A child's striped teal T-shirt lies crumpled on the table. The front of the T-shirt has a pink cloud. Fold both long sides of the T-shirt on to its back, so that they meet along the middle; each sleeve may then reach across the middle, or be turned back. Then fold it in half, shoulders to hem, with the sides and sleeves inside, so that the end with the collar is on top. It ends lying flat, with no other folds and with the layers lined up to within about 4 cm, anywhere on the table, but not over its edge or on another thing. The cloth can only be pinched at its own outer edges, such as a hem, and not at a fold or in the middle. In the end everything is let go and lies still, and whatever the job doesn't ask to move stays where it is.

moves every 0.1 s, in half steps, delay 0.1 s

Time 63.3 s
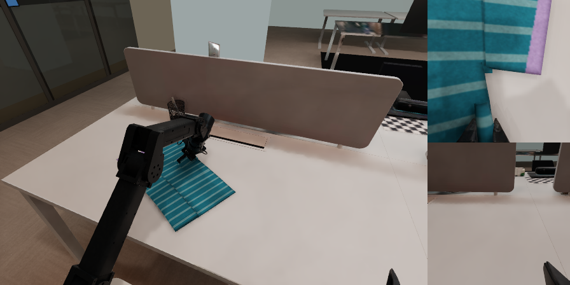C538 R598610290530503595595502470087 L480652424479585549570478568013

L500504496497502499489
L500504494
L500502496
L501502497
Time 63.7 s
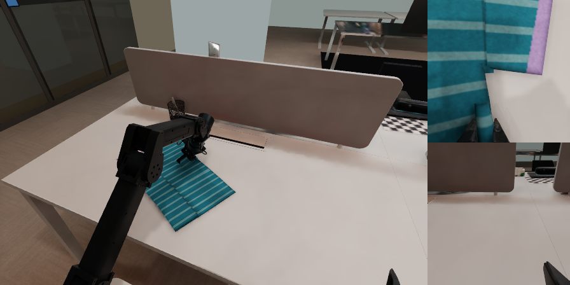C538 R598610290530503595595502470087 L480652424479585548570478568013

L501502497
L501502497
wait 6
L498476494
L495452493
L490436491
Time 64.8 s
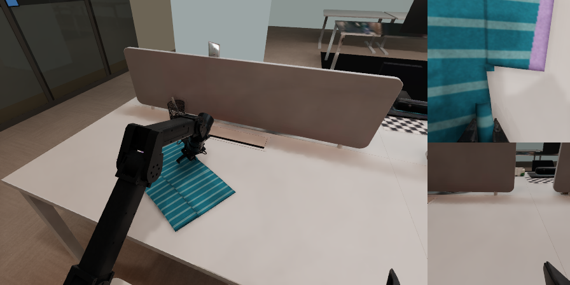C538 R598610290530503595595502470087 L480651422480587546571480568012

L484422498507498502490
L480426497509498501490
L476436494507498502490
L474446489507498502490
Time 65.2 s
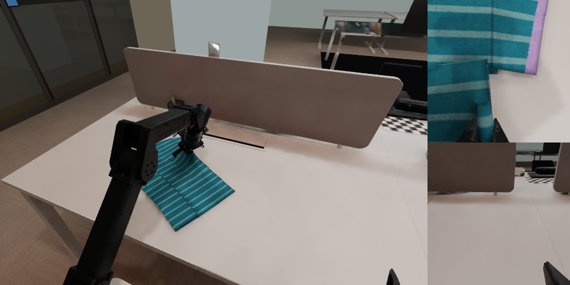C538 R598610290530503595595502470087 L478641420481587545571480568012

L471452486507498502490
L472456487507498502490
L472456489509498501490
L470464488509498501490
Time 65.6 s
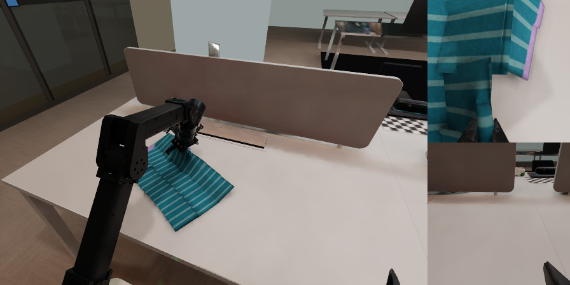C538 R598610290530503595595502470087 L473635415481588544570481569012

L470468488511498500490
L467474487511498500490
L469478486510500503490
L469484486510500503490
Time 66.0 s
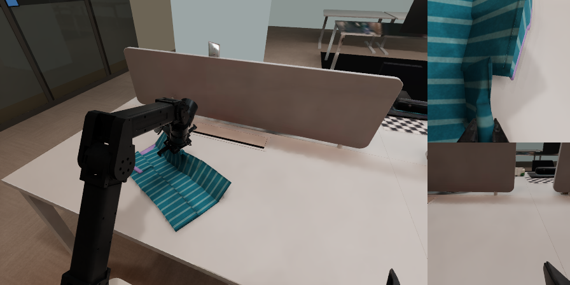C538 R598610290530503595595502470087 L467633409481588544570481569012

L469486486509498501490
L466496483509498501490
L462504480509498501490
L462518480512500498490
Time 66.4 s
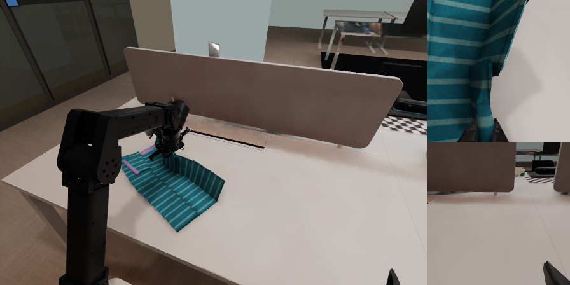C538 R598610290530503595595502470087 L460633403481587546570479568012

L468526483512500493490
L478514493515498494490
L487506505517498494490
L488504509518498495490
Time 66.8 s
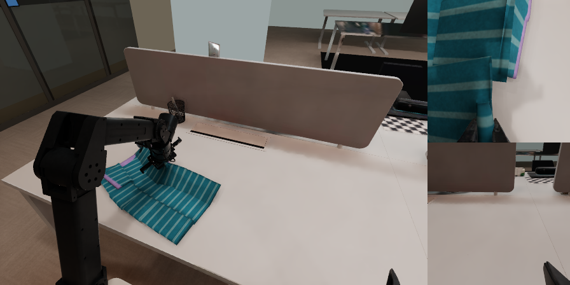C538 R598610290530503595595502470087 L456639398484587547569476568012

L488506509516498496490
L488502509514498497490
L491498510512498498490
L492496512512498498490
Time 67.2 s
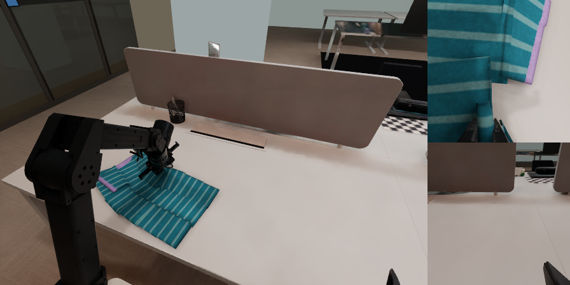C538 R598610290530503595595502470087 L455643396488585551568470567012

L491496510513498499490
L489498511513498499490
L490494513511498500490
L492490514511498500517
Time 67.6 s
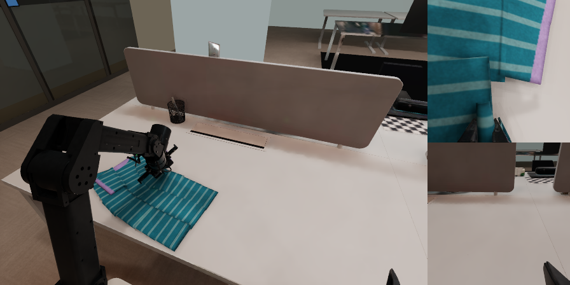C538 R598610290530503595595502470087 L454645396490585552567467566012

L494486513509498501517
L494484513510498503513
L495484515510498503500
L495484515510498503500
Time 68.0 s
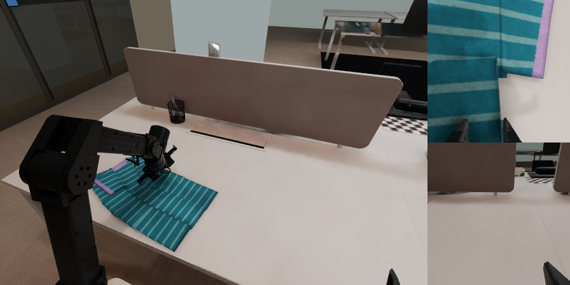C538 R598610290530503595595502470087 L454646395490584553567466566027

L495484515508498503500
L496486512506498504500
L497490508
L498494507
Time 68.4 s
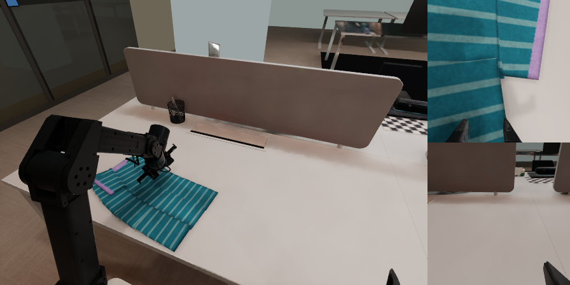C538 R598610290530503595595502470087 L453645397489583555567466566027

L500496504
L501496502
hold
hold
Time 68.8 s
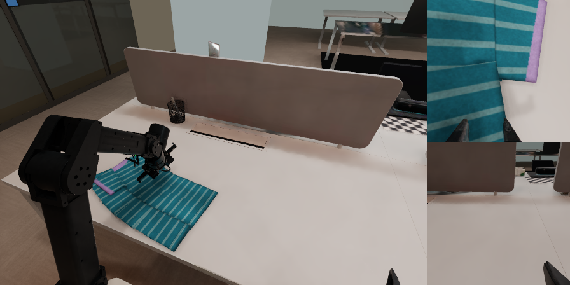C538 R598610290530503595595502470087 L453644397488582556567465565027

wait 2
L507502506491494505500
L513506510484490513500
L513516506479488517500
L507524495478488515500
